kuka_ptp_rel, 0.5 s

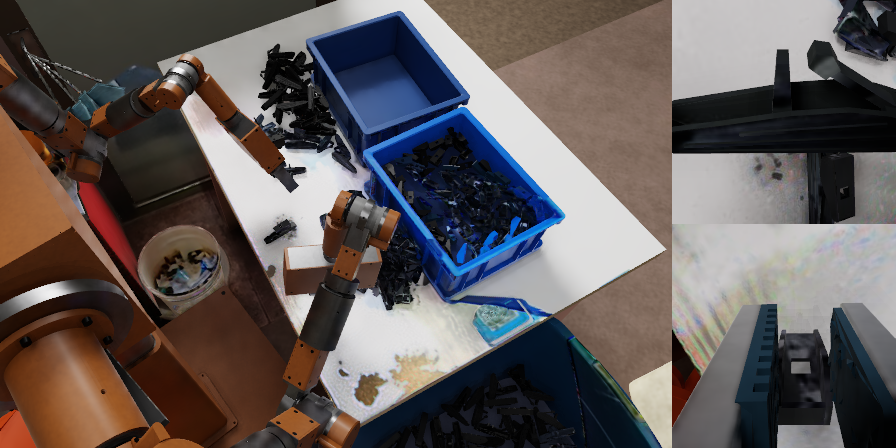R joints 128 -96 -110 -90 14 134 -32, 344 -143 58, -13 0 -99, 86 -50 -11, 13. L joints -104 -86 133 -121 -20 97 -51, 435 115 93, 26 -46 -85, -11 -89 44, 75. Camera 113 -465 988, 32 40 -86, 78 -63 0

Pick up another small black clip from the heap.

R: PTP_REL {A1 6.71, A2 -6.05, A3 -7.76, A4 18.21, A5 -8.48, A6 5.43, A7 4.78}
R: GRIP(6.6)
L: PTP_REL {A1 2.95, A2 7.30, A3 1.73, A4 -4.73, A5 -4.37, A6 -10.47, A7 16.79}
L: GRIP(59.9)
